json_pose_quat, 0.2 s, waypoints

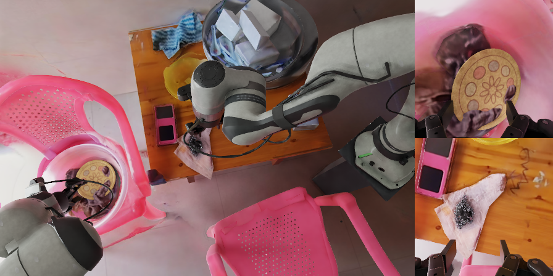R 402 -15 162, 0 0 -100, -25 -97 0, 62. L 578 463 -68, 21 -50 -84, 32 -78 54, 74. Camera 144 196 1090, 24 -19 -95, -62 -78 0
{"right": {"position": [0.402, -0.015, 0.162], "rotation": [0.002, 0.992, -0.127, 0.001], "gripper": 0.062}, "left": {"position": [0.578, 0.463, -0.068], "rotation": [0.277, 0.941, 0.185, 0.058], "gripper": 0.074}}

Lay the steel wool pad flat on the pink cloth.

{"right": {"position": [0.403, -0.016, 0.162], "rotation": [0.004, 0.992, -0.127, 0.003]}, "left": {"position": [0.572, 0.468, -0.017], "rotation": [0.261, 0.946, 0.187, 0.053], "gripper": 0.075}}
